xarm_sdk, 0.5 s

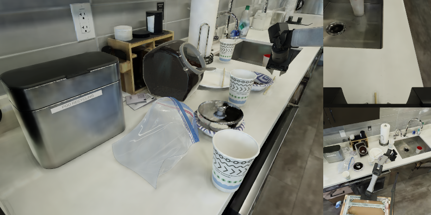R 532 -299 29, 34 -73 -59, -90 -44 1, 30. Camera 1 567 384, 75 -39 -53, -46 -89 1
arm.set_servo_cartesian([532.3, -299.4, 28.6, 178.6, -53.6, -63.1])
arm.set_gripper_position(346)

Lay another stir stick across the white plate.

arm.set_servo_cartesian([538.1, -303.4, 15.7, 179.3, -53.1, -62.2])
arm.set_gripper_position(347)
